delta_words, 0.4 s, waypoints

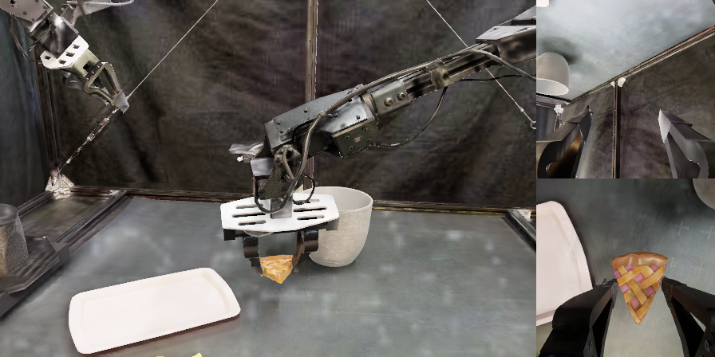R 14 327 606, -1 91 42, 99 -4 11, 41. L -253 122 778, 55 72 42, -60 0 80, 63. Camera 392, 0 31 95, 100 0 0

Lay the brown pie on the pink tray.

R left 92 up 7 near 11 tipnear 2 ccw 27 tipleft 4 close 41 L right 0 tipaway 0
